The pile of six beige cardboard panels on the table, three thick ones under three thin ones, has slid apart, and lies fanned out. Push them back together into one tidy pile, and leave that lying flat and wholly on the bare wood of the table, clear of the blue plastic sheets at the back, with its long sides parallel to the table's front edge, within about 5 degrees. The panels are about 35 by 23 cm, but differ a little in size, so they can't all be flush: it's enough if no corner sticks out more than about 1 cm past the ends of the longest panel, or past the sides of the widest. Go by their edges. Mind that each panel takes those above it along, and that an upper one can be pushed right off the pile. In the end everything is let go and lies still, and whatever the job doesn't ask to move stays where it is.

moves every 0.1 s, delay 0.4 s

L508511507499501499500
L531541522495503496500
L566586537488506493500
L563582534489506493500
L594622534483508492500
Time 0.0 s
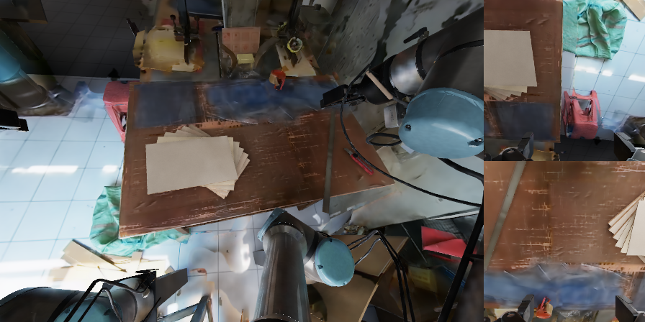C563 R570584344490588546402500480087 L393579307489587549403500477088

L575597522486506494500
L601633509481508494500
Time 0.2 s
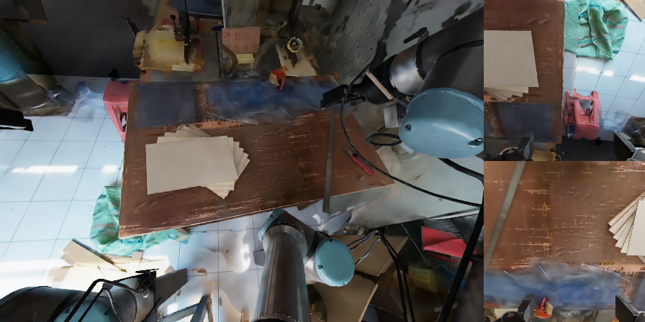C563 R570584344490588546402500480087 L397584310491588547402501478088

L578605501485506496500
L597637481480508497500
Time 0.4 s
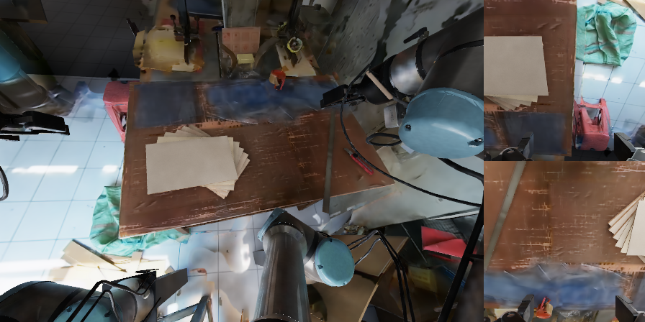C563 R570584344490588546402500480087 L404593314494590543402503481088

L573606479484506498500
L581629456480507500500
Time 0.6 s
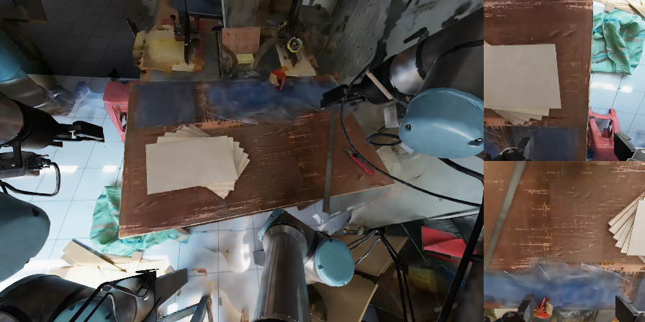C563 R570584344490588546402500480087 L416610318499593536401505484088

L559598461484505500500
L558610443482506502500
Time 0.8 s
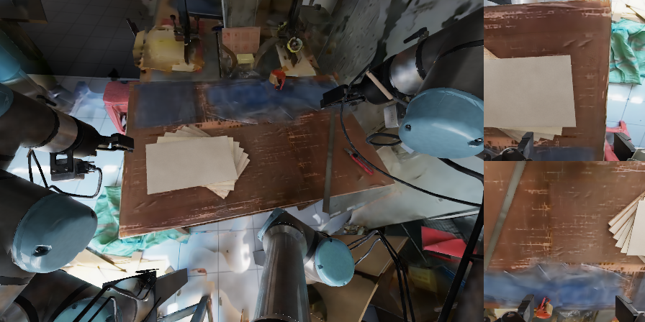C563 R570584344490588546402500480087 L427624318502596529401506486088

L540581454487504502500
L535582445486504504500
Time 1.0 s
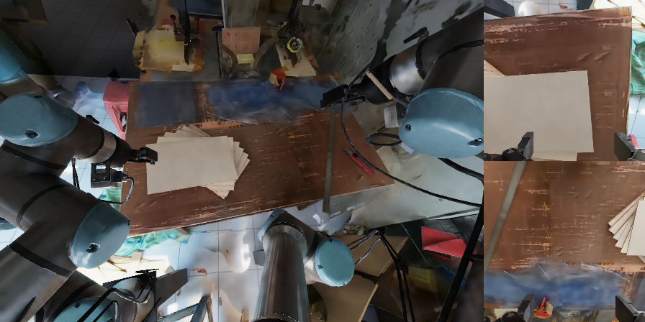C563 R570584344490588546402500480087 L435635316503597524401506488088

L525567451489503504500
L516549462492502503500
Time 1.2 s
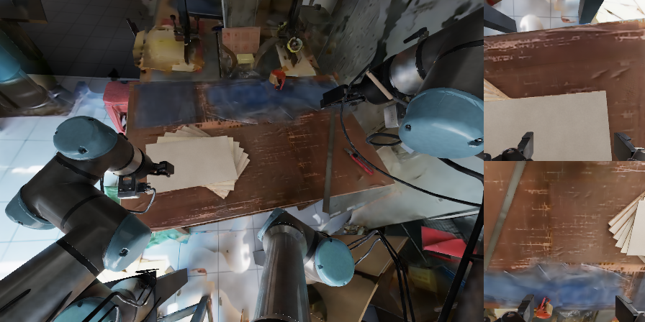C563 R570584344490588546402500480087 L444649311503599516401505490088

L509532475495501502500
L504518485497501501500
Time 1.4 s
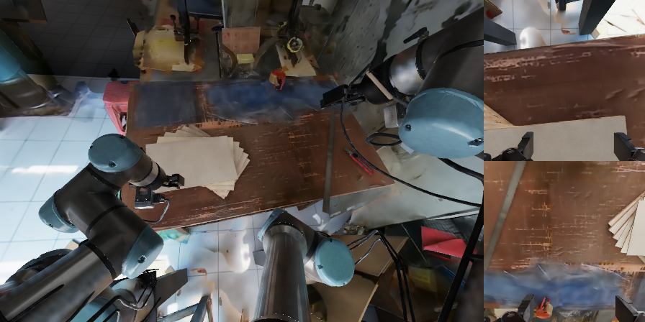C563 R570584344490588546402500480087 L450662304503600509400503493088

L502509492
L500505496
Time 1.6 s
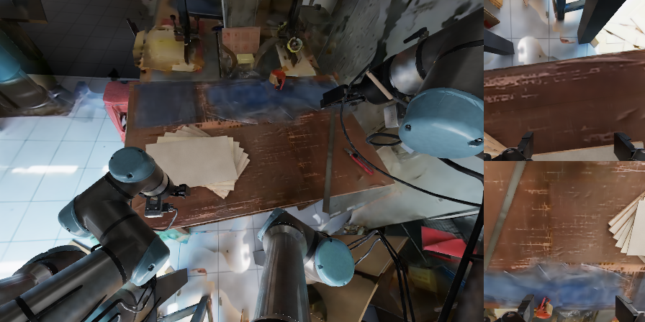C563 R570584344490588546402500480087 L453670298501600504400501494088

L500503498
hold
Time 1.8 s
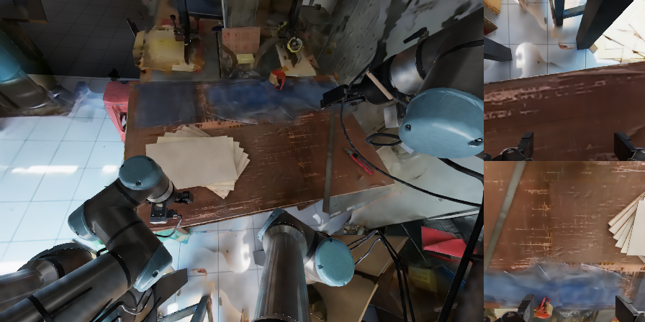C563 R570584344490588546402500480087 L454673295500600502400500494088

hold
hold
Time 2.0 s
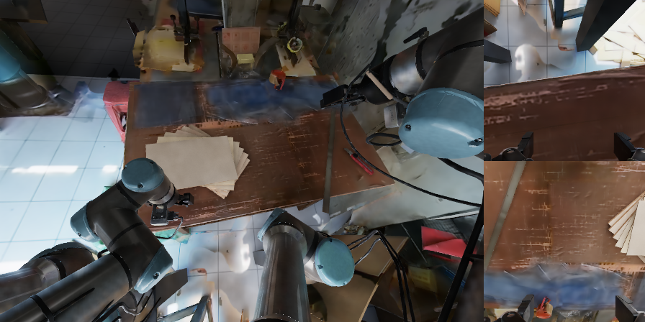C563 R570584344490588546402500480087 L454674295500600502400500494088

hold
hold
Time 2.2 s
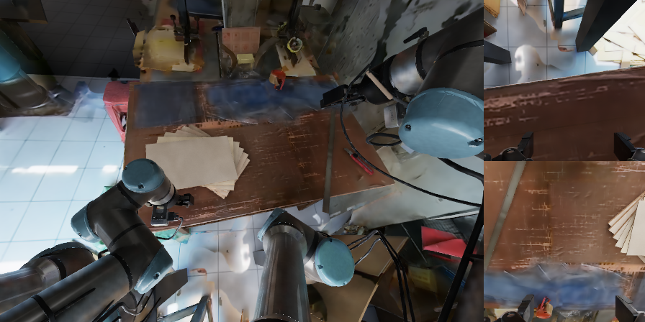C563 R570584344490588546402500480087 L454674294500600502400500495088

R500501502
R499503510498500501500
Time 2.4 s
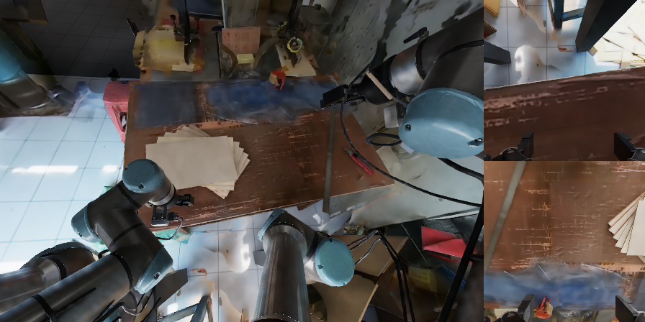C563 R570584344490588546402500480087 L454675294500600501400500495088

R498507521496500502500
R494513536493500503500
R489521551490499504500
R481532566487499504500
R470545580484499504500
R455560590482499503500
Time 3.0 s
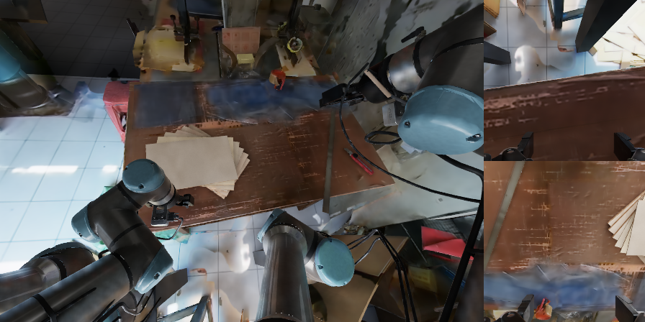C563 R570585347489589544402498480087 L454675294500600501400500495088

R439577596481499501500
R447564575485500500500
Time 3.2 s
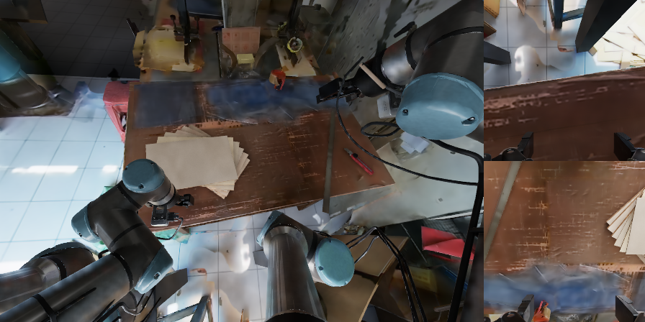C563 R569586351488590541402496479087 L454675294500600501400500495088

R433577574485500498500
R419591571485500497500
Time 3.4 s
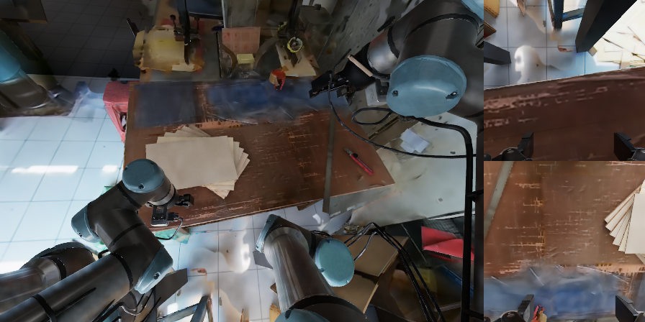C563 R566591360486593535402493479087 L454675294500600501400500495088

R433575555488499497500
R417591553488499495500
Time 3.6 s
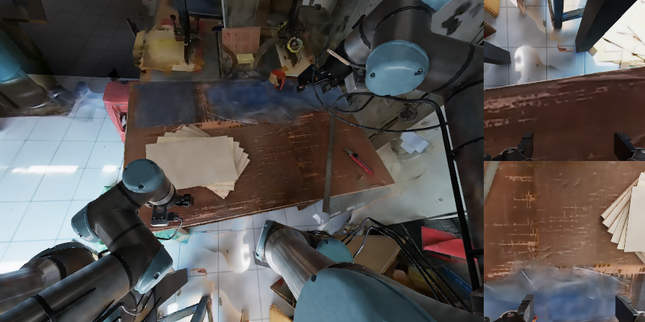C563 R559602374485595526403490480087 L454675294500600501400500495088

R406603546488499494500
R422584534491499495500
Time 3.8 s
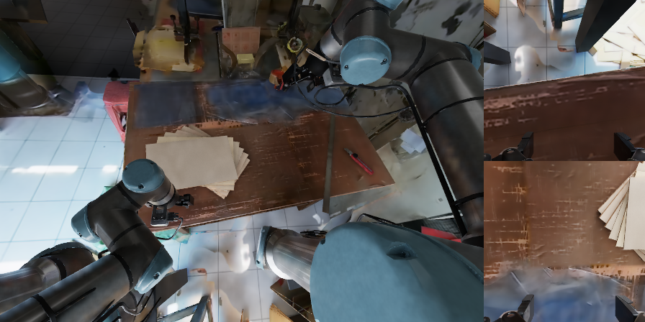C563 R551610383485597520403489480087 L454675294500600501400500495088

R412597529491499493500
R407603520491499492500
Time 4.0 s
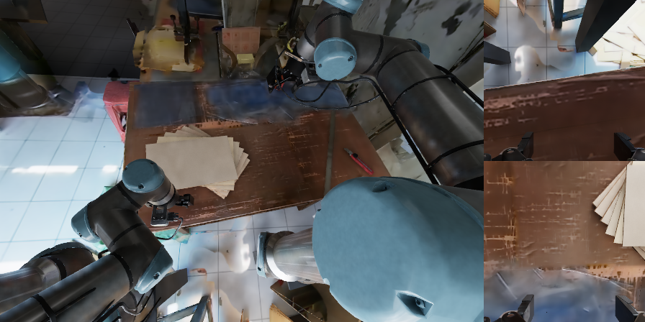C563 R544618388486598516402489481087 L454675294500600501400500495088

R426582513493499494500
R423587507493499493500
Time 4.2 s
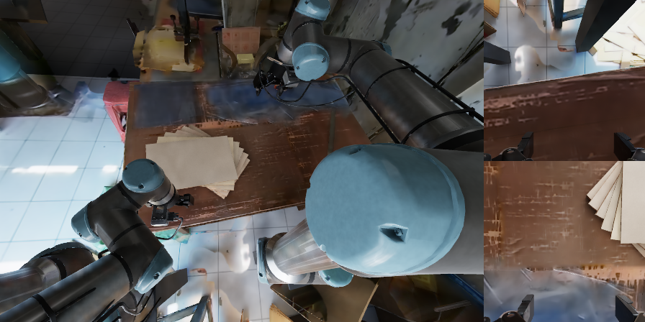C563 R534629394488599511402491481087 L454675294500600502400500495088

R428583501494499493500
R434578498495499494500
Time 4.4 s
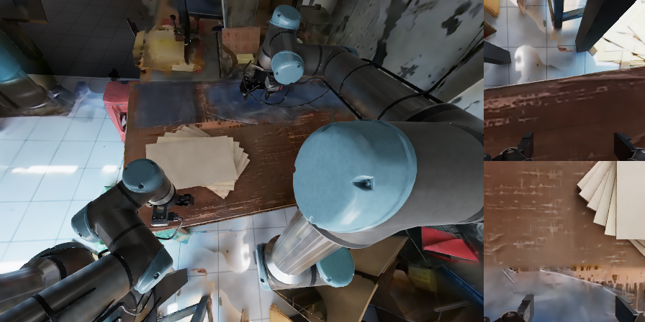C563 R524640398491599507402492480087 L454675294500600502400500495088

R446564496497499495500
R463544496498500497500
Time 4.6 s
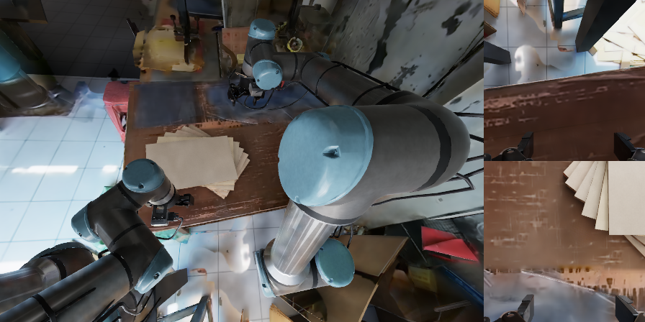C563 R512654400494600502402495480087 L454675294500600502400500495088

R478526498
R489514499
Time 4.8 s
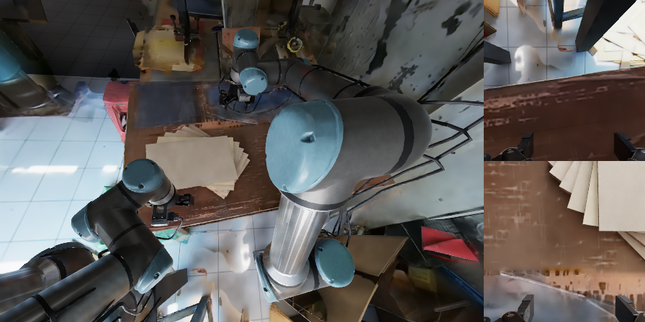C563 R506661400497600500402497480087 L454675294500600502400500495088

R495507500
R497503500
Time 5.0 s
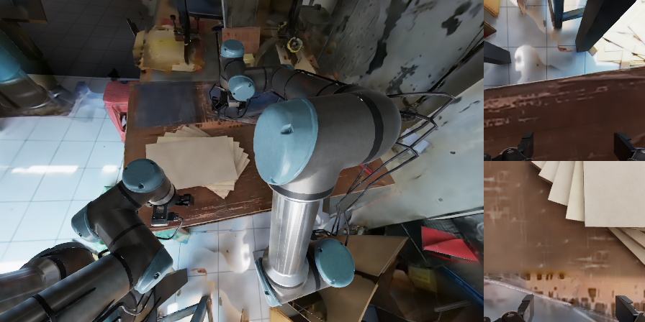C563 R499670400499600499402499480087 L454675294500600502400500495088

R498502501
R499501501
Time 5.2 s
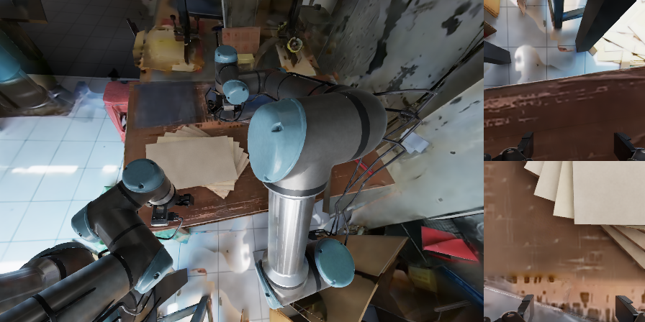C563 R495673399500600498402499480087 L454675294500600502400500495088

hold
hold
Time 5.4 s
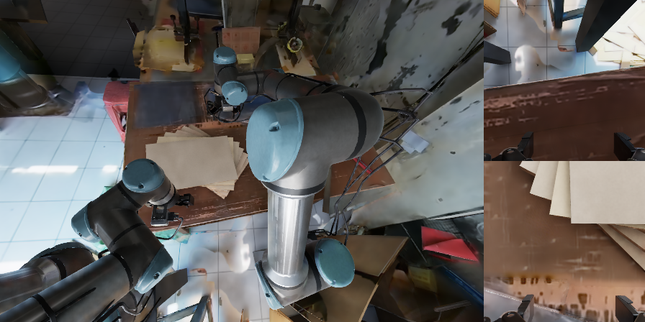C563 R495674399500600498402500480087 L454675294500600502400500495088

hold
hold
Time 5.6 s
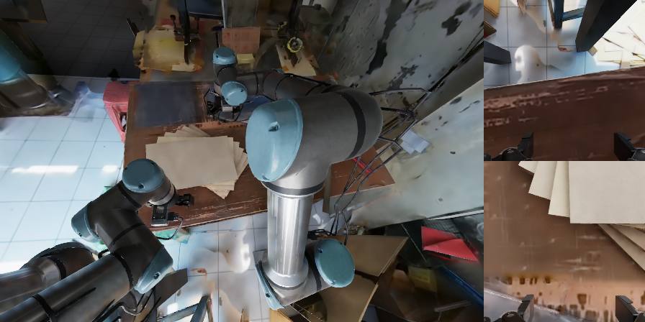C563 R494675399500600498402500480087 L454675294500600502400500495088

R499505499 L500505500
R498511499 L500511501
R497517499 L500517501
R496522498 L499521501
R496524498 L498524500
R495525498 L498524500
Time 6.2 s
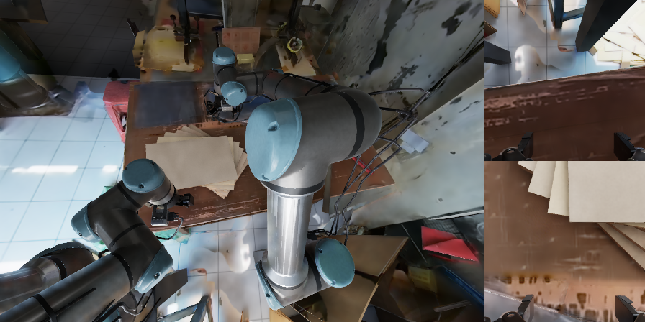C563 R494675400500600498402500480087 L455675294500600502400500495088

R495525497 L498525500
R495525497 L498525500
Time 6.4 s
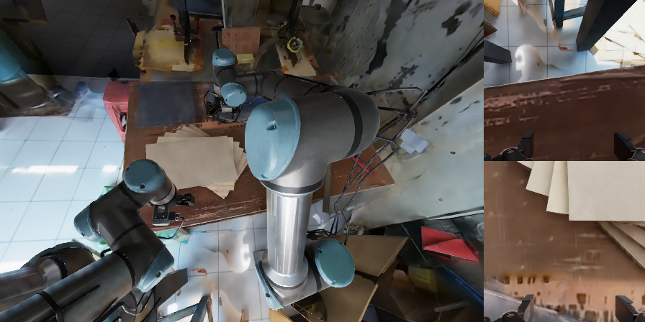C563 R494677400500600498402500480087 L455676295500600502400501495088

R491522497 L498522503
R488520496 L497519505
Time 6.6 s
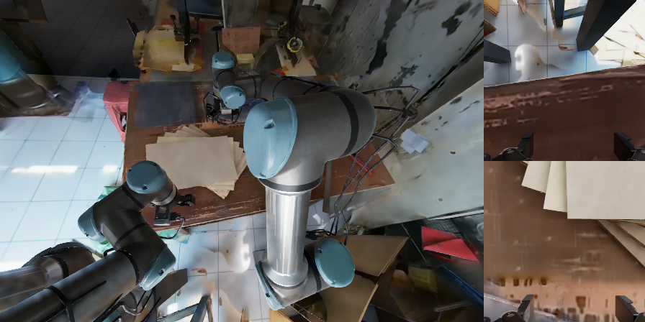C563 R493680400500600498402500480087 L455680295500600502400501495088

R487516496 L497514505
R485511493500498499500 L496511508
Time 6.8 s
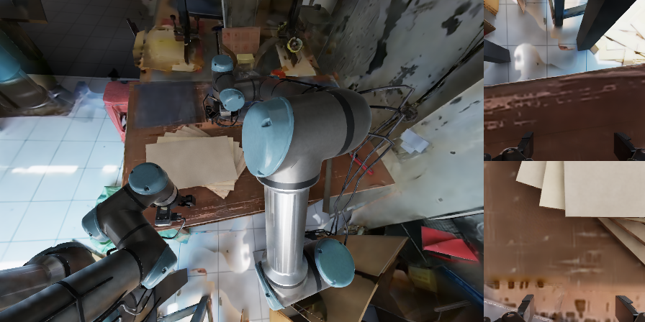C563 R493682399500600498402500480087 L455682295500600502400501495088

R484507490500496500500 L496509510
R484505488500494500500 L497508512
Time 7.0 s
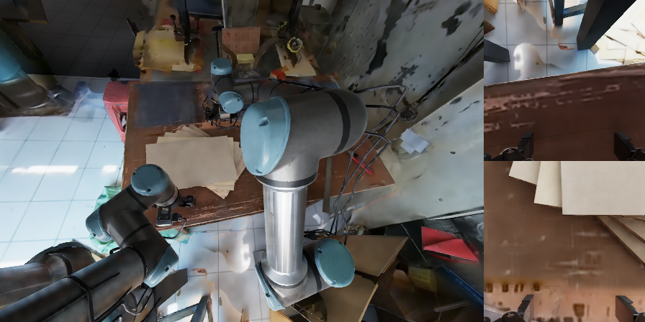C563 R492685399500600498402500480087 L455685296500600502400501495088

R483503486500493500500 L498505515
R482503485500492500500 L499503517
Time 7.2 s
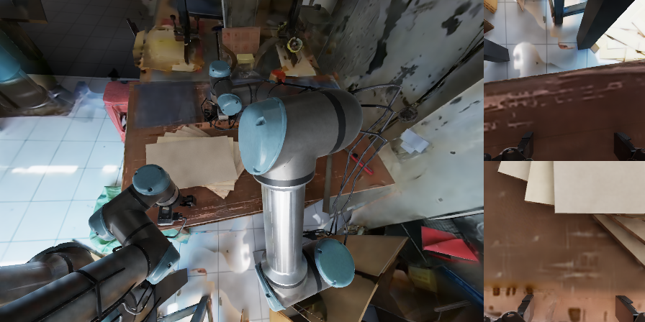C563 R490687398500600498402500480087 L455686297500600502400500495088

R481502484500492500500 L499502518500499500500
R480501484500491500500 L499501518
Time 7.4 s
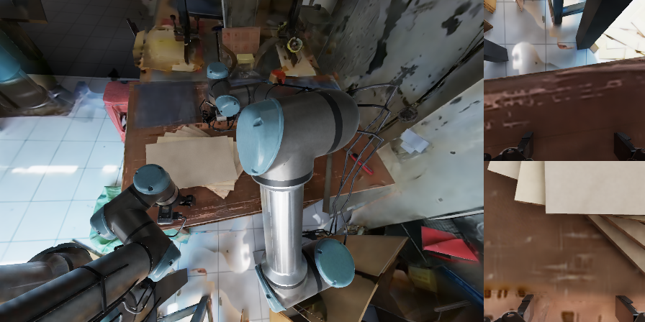C563 R488688398500600498402500479087 L454687297500600501400500495088

R480500484500491500500 L499500518
R480500484500491500500 L499500518
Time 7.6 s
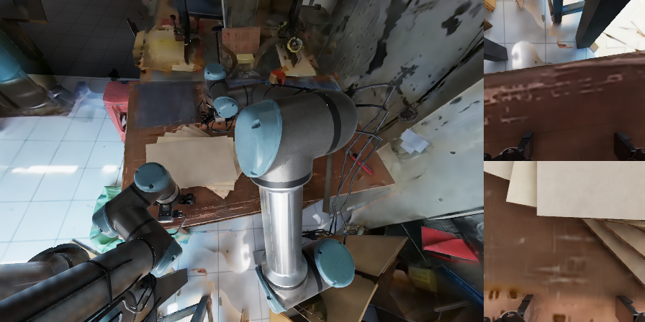C563 R486688396500600498403500476087 L454688299500600501400500495088

R479500484499491500500 L499500518500499500500
R481500484499492500500 L499500516
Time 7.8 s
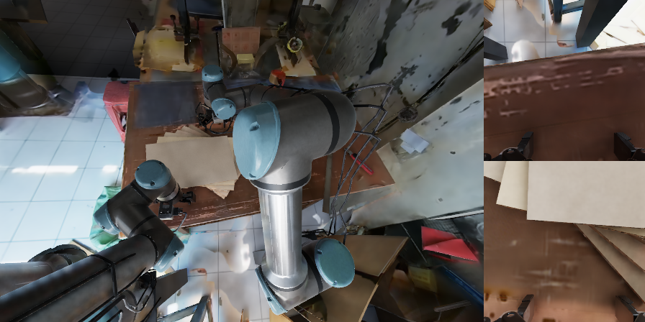C563 R484689395500600498404500473087 L454688301500600501400500494088

R480501485499492500500 L500500516500498500500
R479501486499492500500 L500500515500497500500
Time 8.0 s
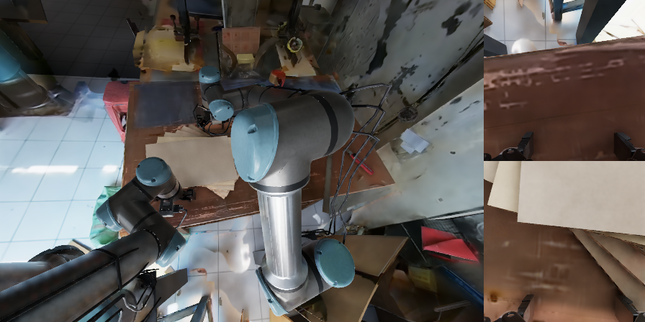C563 R481689393500600499405500469087 L454689304500600501400500494088

R477501487499491500500 L501499515500496500500
R478502488499492500500 L501499513500496500500
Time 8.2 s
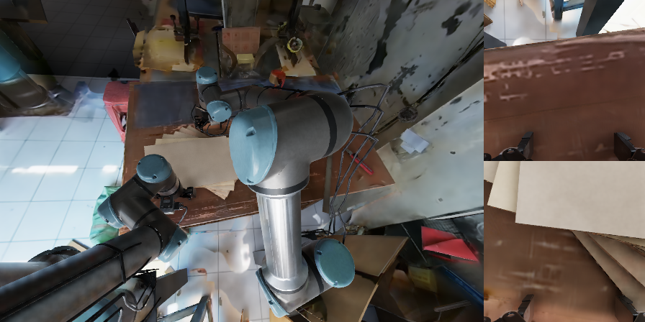C563 R480688392500600499406500466087 L454689305500600501400500493088

R478502493499492500500 L502499511500494500500
R478503497499492500500 L504499508500492500500
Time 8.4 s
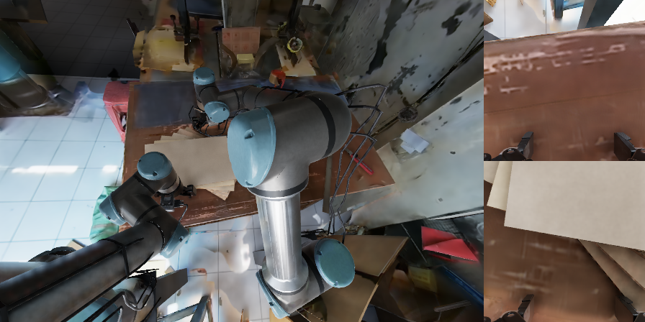C563 R478688391501600499407500463087 L453689307500600501400500493088

R482503499499494500500 L504500506500493500500
R500500500500500500500 L500500500500500500500
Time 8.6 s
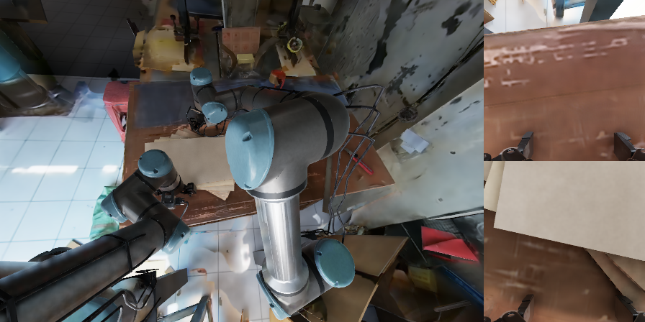C563 R474688389501600499409500459087 L454689309500600501400500491088

L500500500500500500500
R503499499
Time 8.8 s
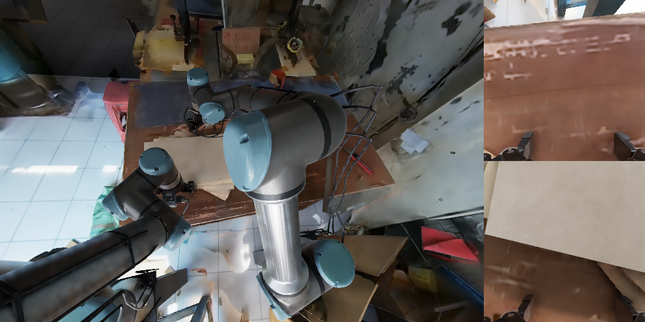C563 R473688389501600499410500457087 L454689310500600501401500489088

R504499499
R503499499
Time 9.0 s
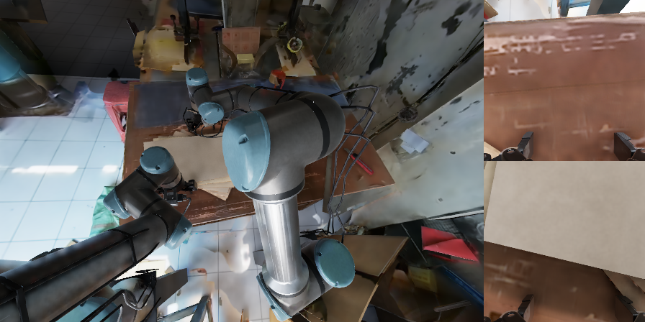C563 R472688389501600499410500456087 L454689311500600501401500486088

R502499499
hold
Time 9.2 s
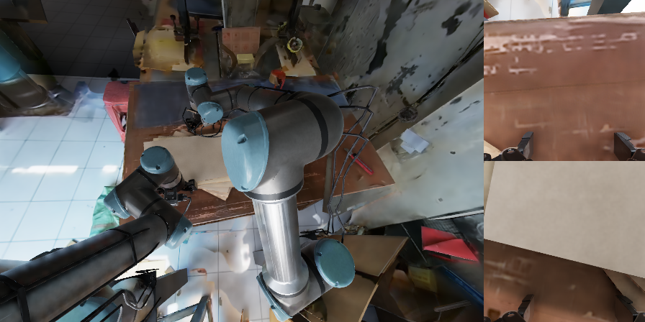C563 R472688389501600499410500456087 L454689311500600501401500486088

hold
hold
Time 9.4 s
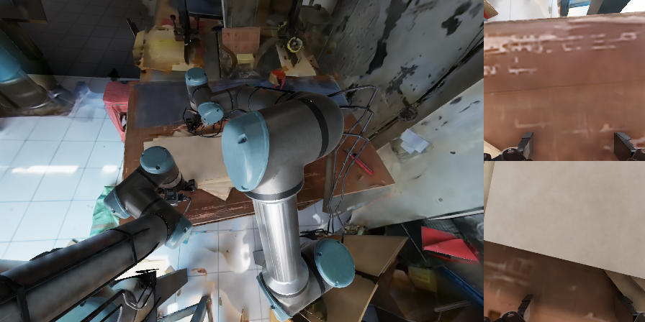C563 R472688389501600499410500456087 L454689311500600501401500487088

hold
hold
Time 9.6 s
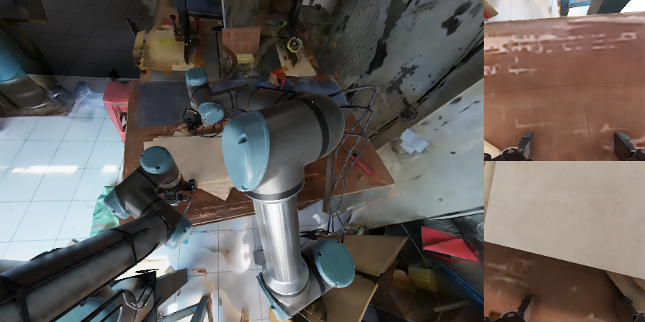C563 R472688389501600499410500457087 L454688311500600501401500487088

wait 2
R505501497499508500500 L496500503500505500500
R510501494499515500500 L492500506500510500500
R515501492499523500500 L489500509500515500500
R518501490499527500500 L487499512500519500500
R514501492500522500500 L491499511500515500500
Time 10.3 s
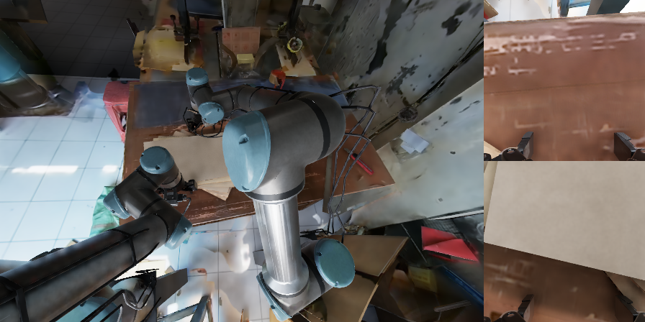C563 R472688389501600499410500457087 L454688311500600501401500487088

R515501491500523500500 L491498512500516500500
R516501491500524500500 L490498513500516500500
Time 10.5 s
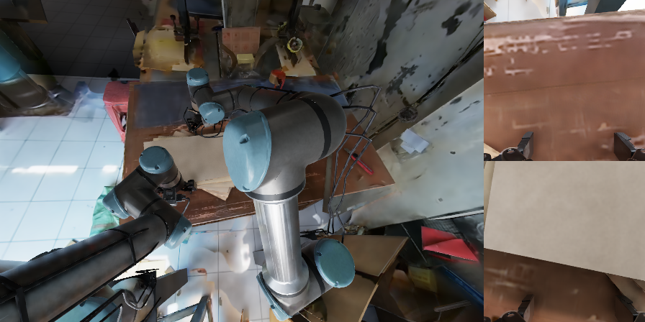C563 R474688388501600498407500464087 L453689311500600501400500492088

R514501492500520500500 L492498511500514500500
R516500491500521500500 L491498512501515500500
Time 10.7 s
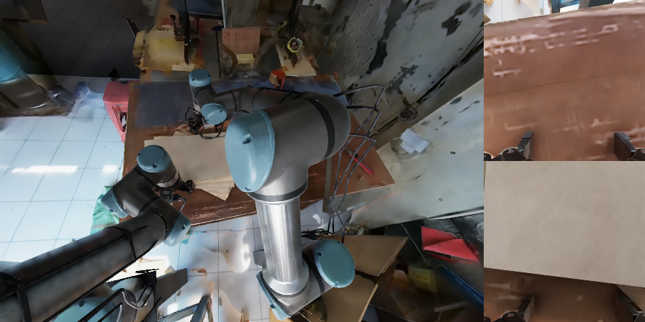C563 R476688387500600498403500474087 L451689312500600501400500500088

R516500490500522500500 L491499513501515500500
R515500490500520500500 L492499512501514500500
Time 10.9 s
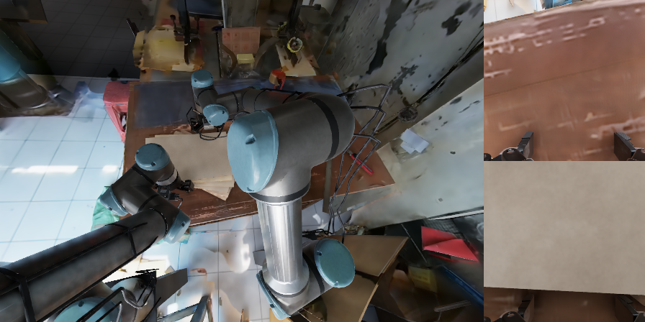C563 R477688386500600498402500481087 L450689313500600501400500504088

R516500489500521500500 L492499513501514500500
R517500488500522500500 L492499514500514500500
